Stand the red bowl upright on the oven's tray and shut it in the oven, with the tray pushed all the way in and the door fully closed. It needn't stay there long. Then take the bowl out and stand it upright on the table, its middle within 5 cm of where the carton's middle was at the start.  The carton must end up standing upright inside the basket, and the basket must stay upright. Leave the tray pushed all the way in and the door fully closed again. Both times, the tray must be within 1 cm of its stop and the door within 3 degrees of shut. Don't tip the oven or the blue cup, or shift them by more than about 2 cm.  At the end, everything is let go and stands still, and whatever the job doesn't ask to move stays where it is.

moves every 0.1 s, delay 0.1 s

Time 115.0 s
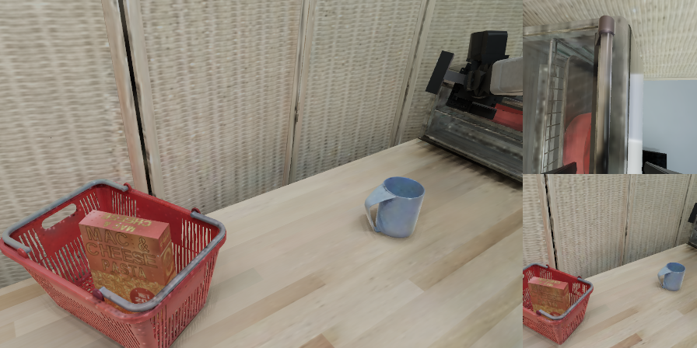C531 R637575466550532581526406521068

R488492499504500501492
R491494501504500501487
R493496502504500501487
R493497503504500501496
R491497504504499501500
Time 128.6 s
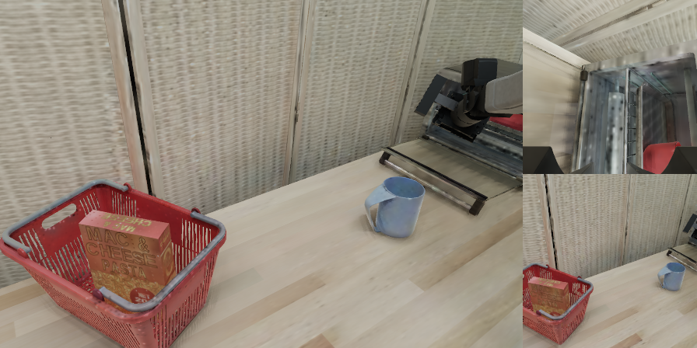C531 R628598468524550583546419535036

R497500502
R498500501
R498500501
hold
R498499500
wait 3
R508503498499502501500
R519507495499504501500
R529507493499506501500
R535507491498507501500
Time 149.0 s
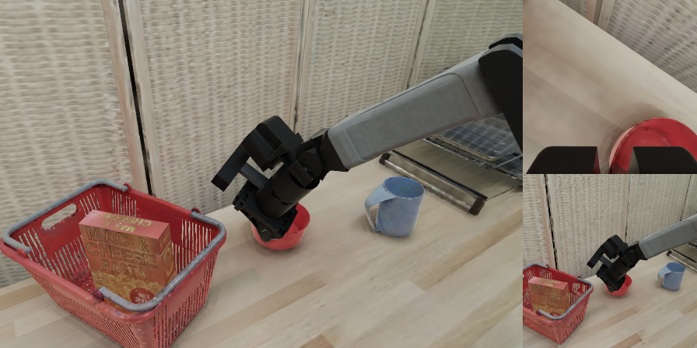C531 R498617389455579541543479588003

R494490502502501503500
R498495501
R499495501
R500495502
R499495501
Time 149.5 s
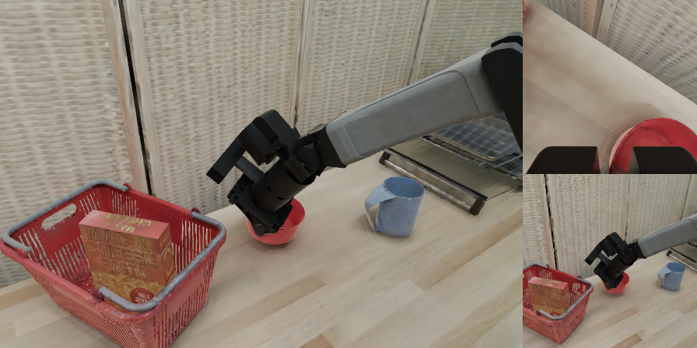C531 R497616389454578543544479587003

R499495501
R499496501
R499496501
R499496501
R500496501
R500496501
R500496500
R500497500
R500497500
R500497500
R500497500
R500498500
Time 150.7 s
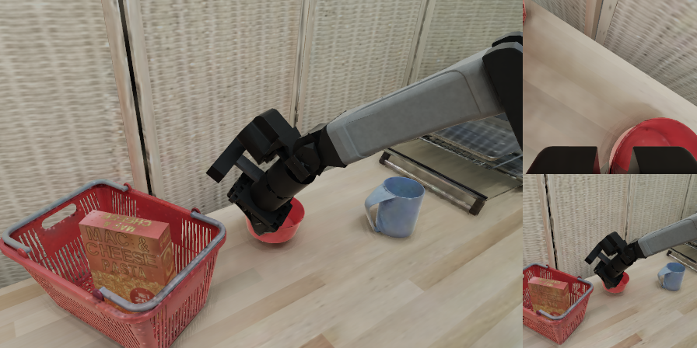C531 R496615389453577543544478587003

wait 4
R501508500499500498500
R501513500
R501515500498500497500
R501518500498500497500
R502522499497500496500
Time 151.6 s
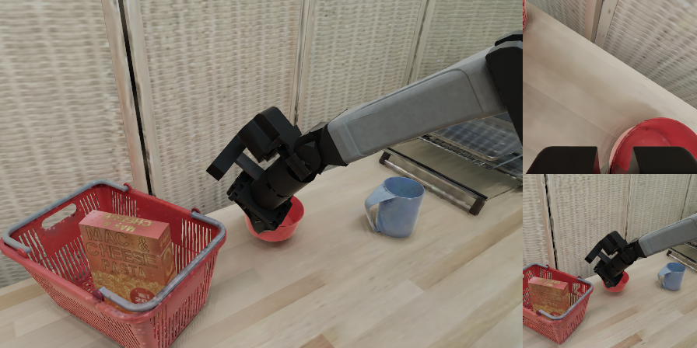C531 R496615390453577543544478587003

R502524499497500495500
R502527499496500495500
R502530499496500494500
R502532499496500494500
R502528499496500495500
R501524500497500495500
R501521500497500496529
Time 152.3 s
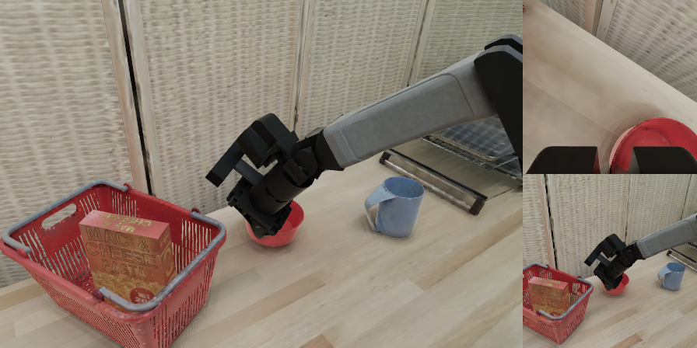C531 R496618389454578542544479587003

R501521500497500496529
R502521499497500496520
R502522499497500496500
R503520499497500496500
R503514499498500497500
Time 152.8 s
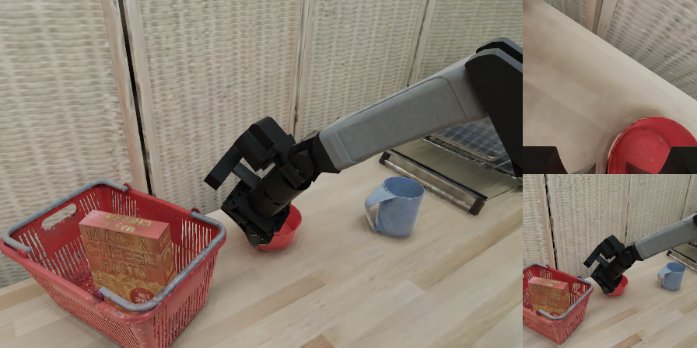C531 R496622389456580541544479588032

R501505499
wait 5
R499485497502500502500
R498471494503499505500
R496458492505498508500
R495445490506497510500
R496441487507497511500
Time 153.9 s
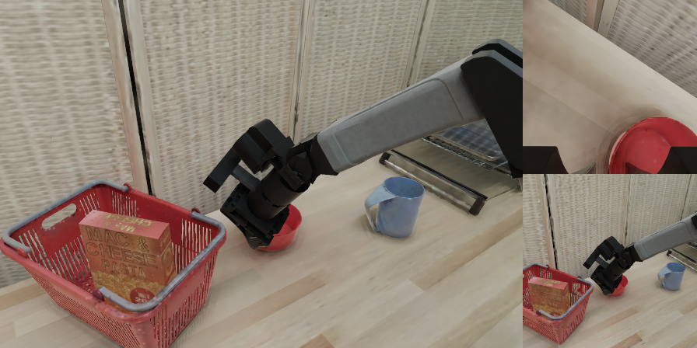C531 R495616389452577543544478587032

R498446484506497510500
R514461492504499503500
R529473501503501498500
R542480508502503493500
R541488507501503492500
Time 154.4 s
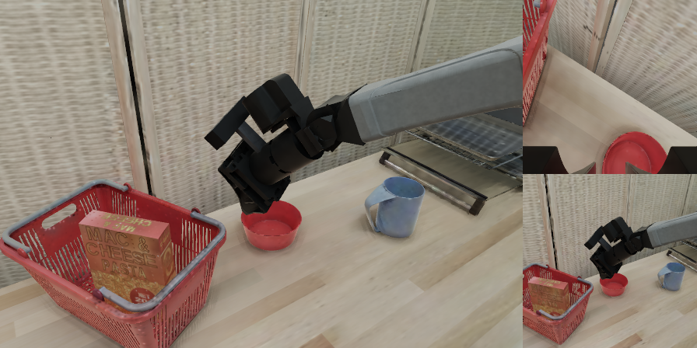C531 R494598389445568548545476586032

R546488510502503491500
R547486510502503491500
R551483511503503490500
R544486508502503491500
R545488509502503491500
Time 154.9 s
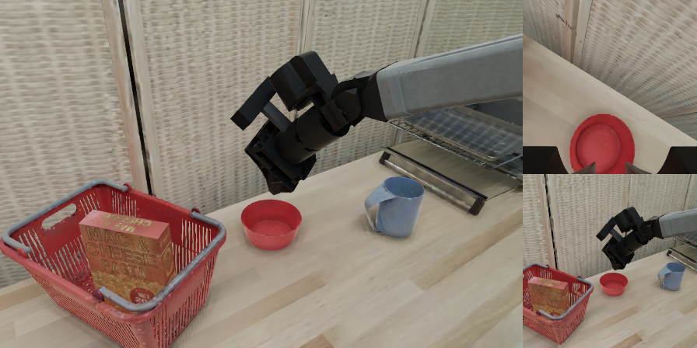C531 R507592396452569554548470582032

R546490509502502490500
R551488512503503490500
R544488509503502492500
R544490509503502492493
R546495509502502491493
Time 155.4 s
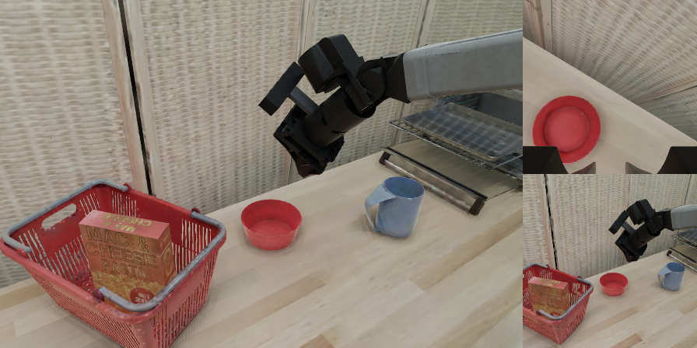C531 R521587404459570559549463579025

R551498511502503490500
R545501506501502491500
R545502505501502491500
R545502506501502491500
R550502509502502491500
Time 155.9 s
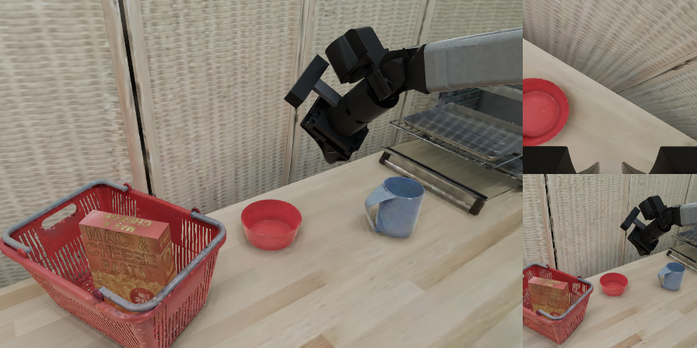C531 R535587411468571563550456575024

R542501506502502492500
R541500506502501492493
R540498508503501493493
R545498511503502493500
R539498508503502494500
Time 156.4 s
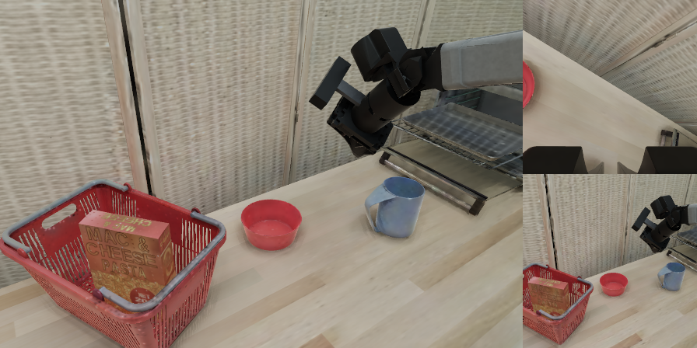C531 R549588417476572566550451572017

R536496510504501494500
R535496511505500494500
R541496514505501494500
R535497511504501495500
R535497512504501495493
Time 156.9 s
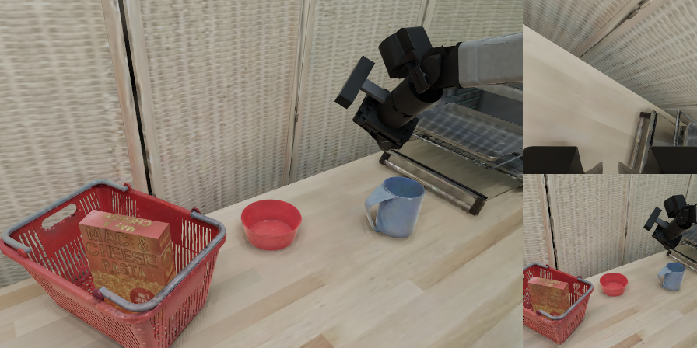C531 R565587424485570569550445567015

R533499513504500495493
R537500516505500494500
R531501513504500495500
R531504513503500495500
R531507515502499494500
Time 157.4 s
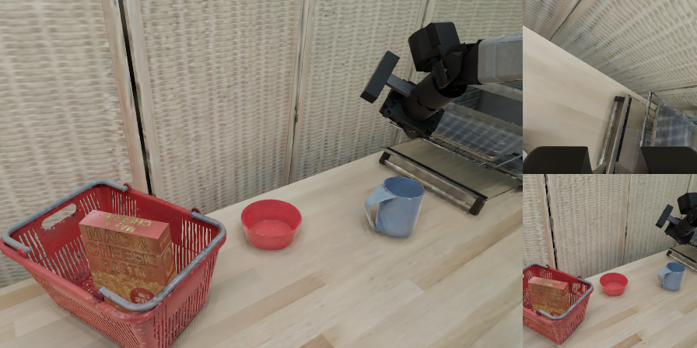C531 R576584430492567574550438561010

R536509518502500494500
R530510515501500495500
R528513516500500495500
R526514518500499495500
R522512517501499496500
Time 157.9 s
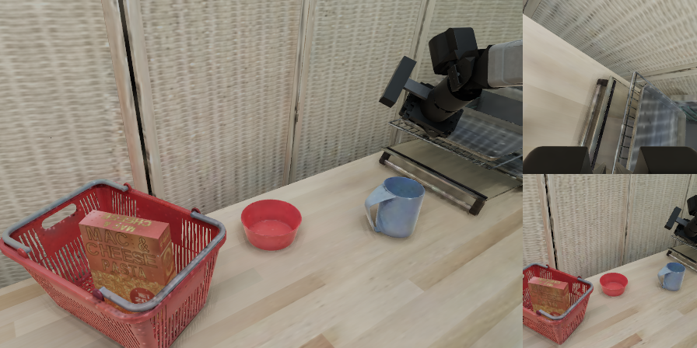C531 R591589436501567574547435559010

R517517514499499498500
R508521510497498499500
R502527509495497500495
R502532507493498500495
R508527509495499500496
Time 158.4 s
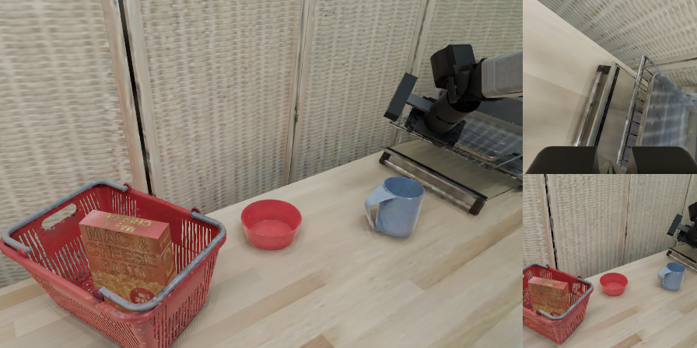C531 R595598438504572570546437562000

R514520512497501501500
R521510515500503501500
R524503518502503501500
R527499520503504501500
R529499522503504501500
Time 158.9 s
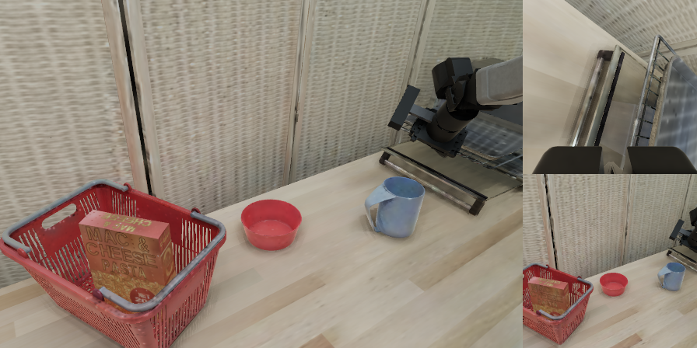C531 R602603443508574567550439561000

R534499524504505501500
R537499525504505501500
R539499526504506501500
R540500526504506501500
R538500525504505500500
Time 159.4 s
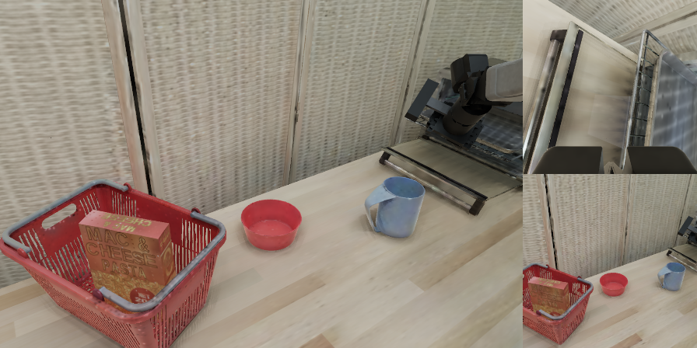C531 R617602452515571569556436553000

R535500522504505500500
R534500521504504500500
R532501520504504500500
R523501515503502500500
R519502512503501500500
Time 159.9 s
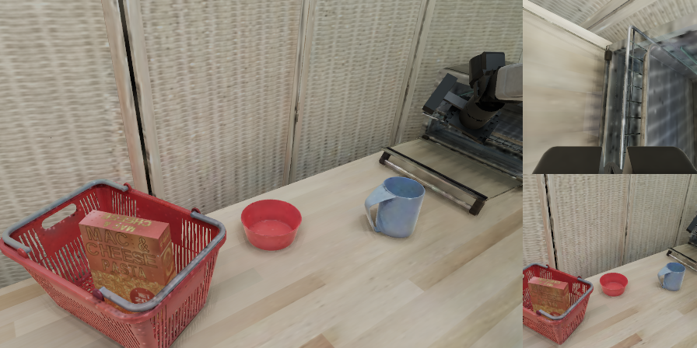C531 R630602460521567571560433544000

R518502511502501500500
R514502509
R515502509502501500500
R514502507
R515502508502500500500
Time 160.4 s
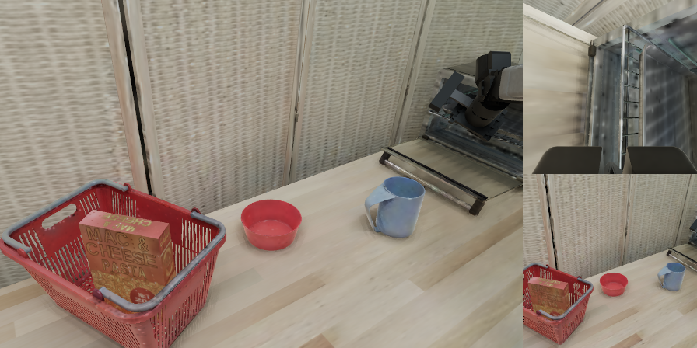C531 R635602463523565572561432541000

R512502506
R511502505
R512502506501500500500
R513502507502500500500
R513502506
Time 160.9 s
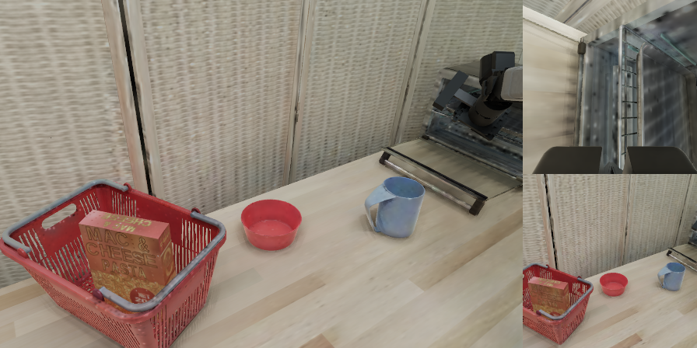C531 R638602465525564573561432539000

R511503505501500500500
R510503504
R508503503
R506503502
R506503502
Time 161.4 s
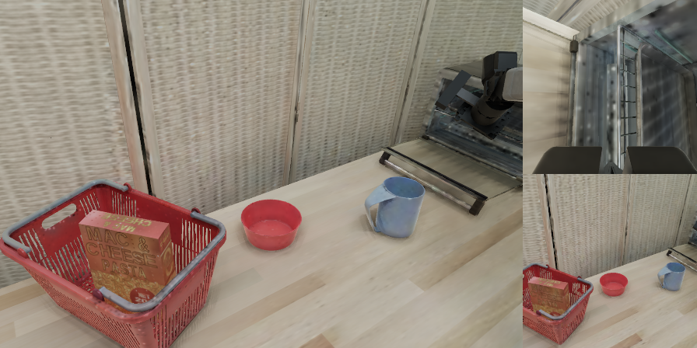C531 R640602466525563573562431538000

R505503502
R505503501
R505503501
R505503501
R504503501
R504502501
R504502501
R504503501
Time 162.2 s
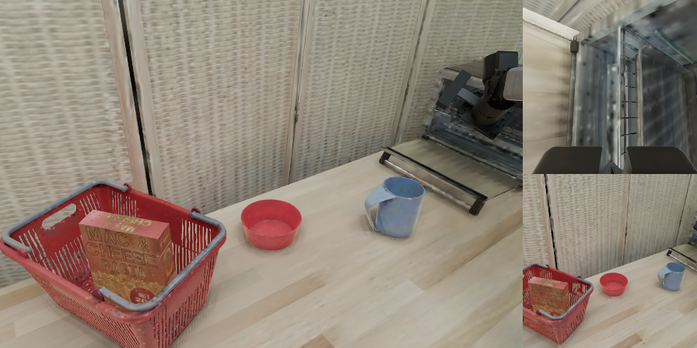C531 R640602466524564573562432539000

R504502501
R505502501
R492501493499498500500
R479499485498496500500
R478499484498496500500
R467493477497497501500
R460475476
R449461478504500500514
R443454482507503499509
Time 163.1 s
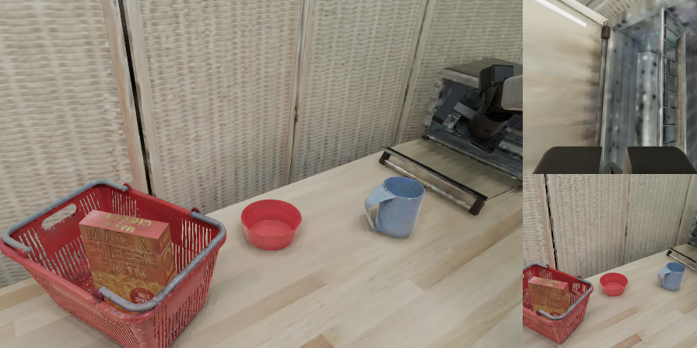C531 R633608458521570569561436546001

R452459487508505499508
R456469483506507500506
R460477479504508500514
R463480477502508499505
R461475481504507499510
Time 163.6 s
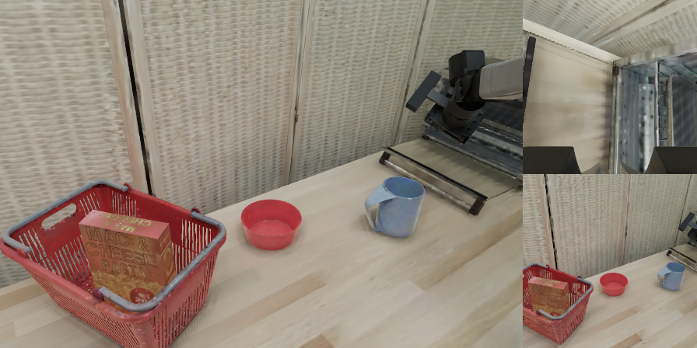C531 R615600457523565572561432541022

R456469484507506500510
R456467484508505500506
R455470486510504501514
R454473489512503501514
R461477491511503501507
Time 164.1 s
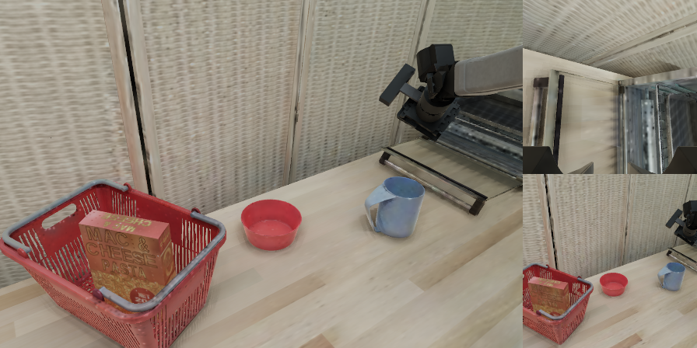C531 R600595457524560576561429537047

R468489493511502501513
R475498494511501501515
R485514488507501501521
R490523484503501500512
R492517485502501500508
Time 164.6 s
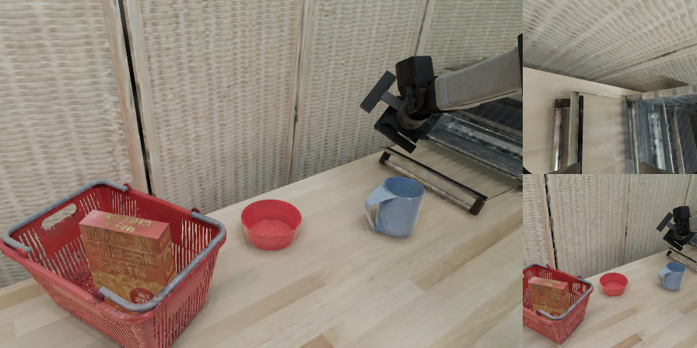C531 R592601457522555580560427534075

R494518485498502499500
R496520484494502499500
R498526482492502498500
R498527481491502498500
R500530481490503498500
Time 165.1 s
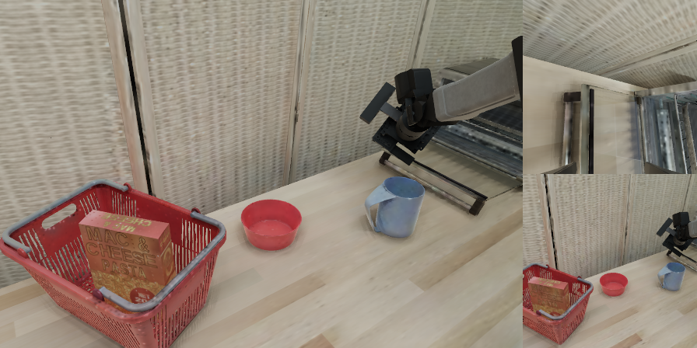C531 R593606456522557579560428535074

R501529481490503498500
R502529482491503498500
R502526482491503498500
R503522482492503498500
R504520482492503498500
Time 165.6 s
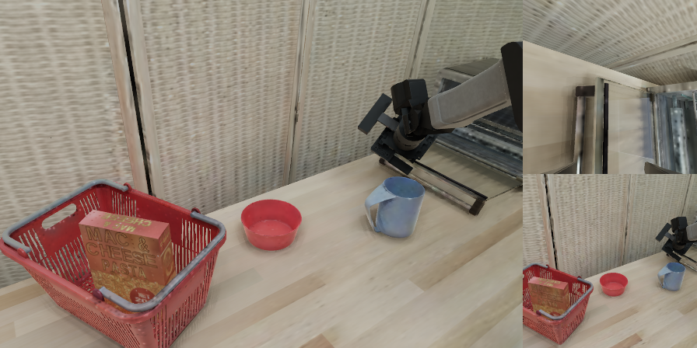C531 R593612455523560577559429538074

R504519482493503498500
R504521482492503498500
R504521482492503498500
R502519482493503498500
R501516483493503498500
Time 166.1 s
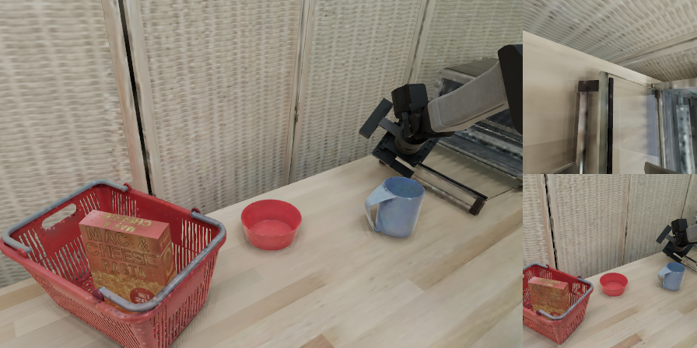C531 R594615455524561575559429539074

R500513483494502498500
R500512483494502498500
R500512483494502499500
R500512483494503499500
R500511484494502499500
R500508486495502499500
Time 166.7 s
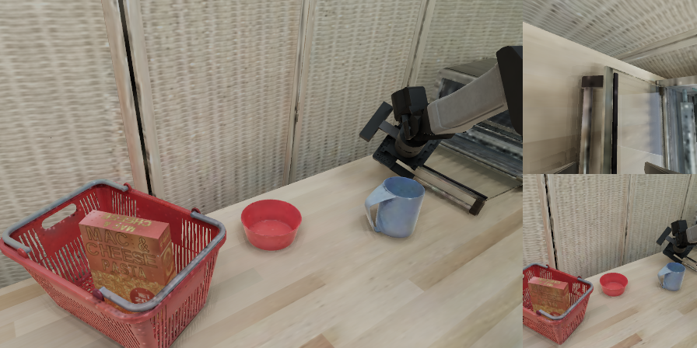C531 R595617453525564573559430540074

R499503492
R499498497
R499497498
R499497498
R499498499
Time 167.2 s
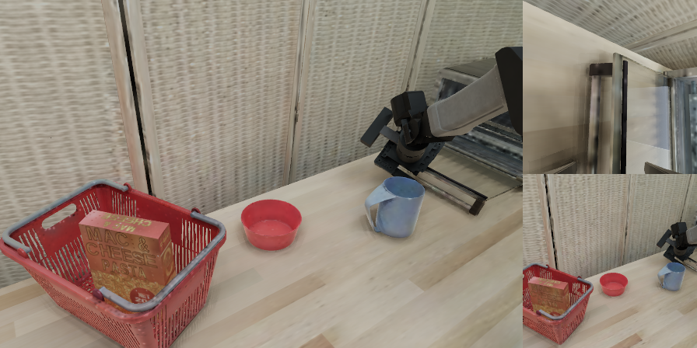C531 R596618451527565571560431541074

R498498499
R498498499
R498498499
R498498499
R498498500
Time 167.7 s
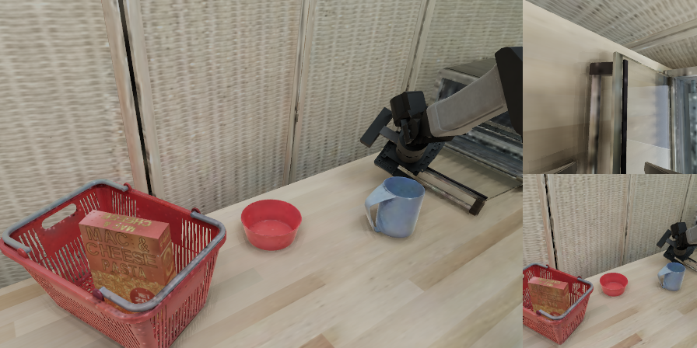C531 R596618451527565571560431541074

R498498500
R499498500
R499498500
R502497500
R506496501501501500500
R509496501
R513496502502502500500
R515496502502503500500
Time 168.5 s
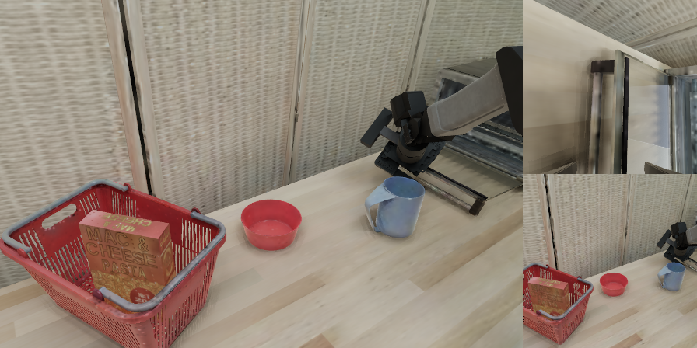C531 R596618450527566570559431541074

R515496504502503500500
R517496504502503500500
R520496504502504500500
R523496504502504500500
R524496504502505500500
R522496504502504500500
R517496505503503500500
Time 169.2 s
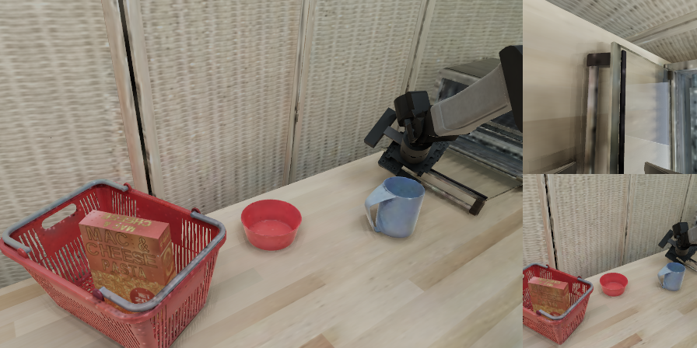C531 R599618449529566569561432541074

R514496505503503500500
R513496505503502500500
R513496505503502500500
R513496505503502500500
R512496505503502500500
R508496506503501500500
R503496506
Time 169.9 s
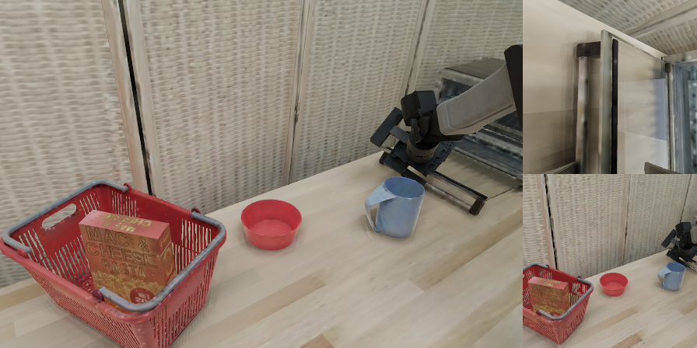C531 R602619449529567569562432539074

R503496506
R503496506
R503496506
R503496506
R503496506
R503496506
R503496505
R503496505
R503496505
R501488504503499498500
R498481503503496496500
R498474502505496496500
R497467501506496496500
R497460501506497496500
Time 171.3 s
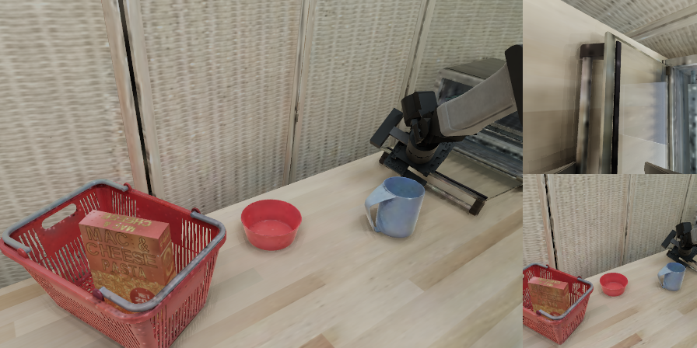C531 R601618449528566570559431541074

R498454502507497495500
R500451503507497494500
R501448503508497493500
R503446504509498493500
R505445505509498493500
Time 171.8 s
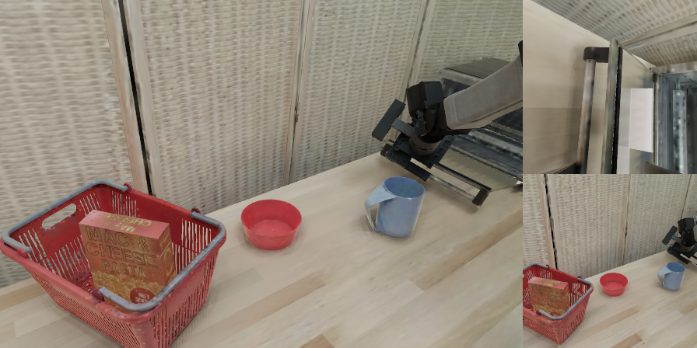C531 R601610449525563573556429542074

R507445507509499492500
R508445508510499492500
R512445509510500491500
R515443511511500491500
R521440515511502489500
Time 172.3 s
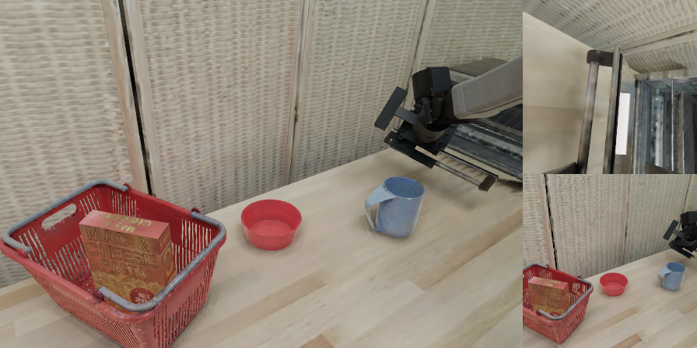C531 R601601450525559577550424542074

R528438518513504488500
R535436522513505487500
R539438524514506486500
R538442525513506485500
R535451525511505485500
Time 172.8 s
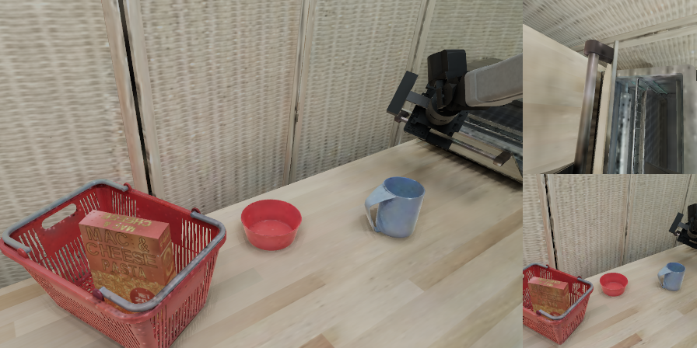C531 R614584456535546582539414531075

R531462525508504486500
R528474525505504487500
R524485524502503488500
R520492523501502490500
R515498522500502493500
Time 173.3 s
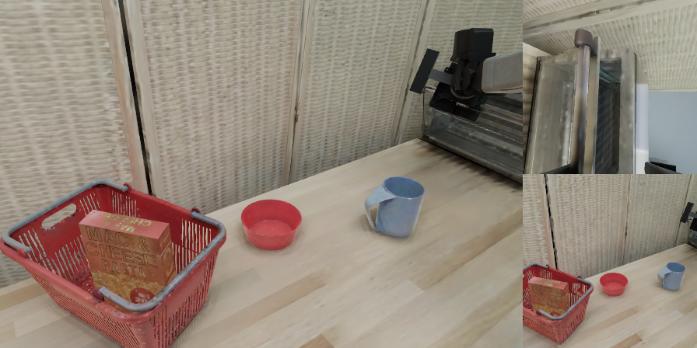C531 R628573463545532583528406521075

R512502521500502495500
R509505519501502499500
R507507517501502502500
R500509514
R492511511499500503500
